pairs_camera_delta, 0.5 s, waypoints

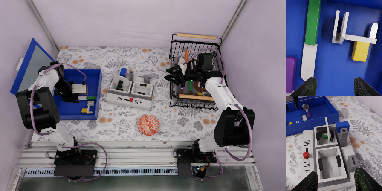R 125 -104 859, -87 -9 49, 35 -80 49, 37. L -364 14 951, 21 45 87, 18 86 -48, 40. Camera 937, 4 -50 -87

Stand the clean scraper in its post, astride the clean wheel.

R: position x=+0 y=+0 z=+0 rotation rx=+0.0 ry=+0.0 rz=-0.3 grip=+1 | L: position x=+0 y=+28 z=-8 rotation rx=-4.4 ry=+8.4 rz=+4.4 grip=+1
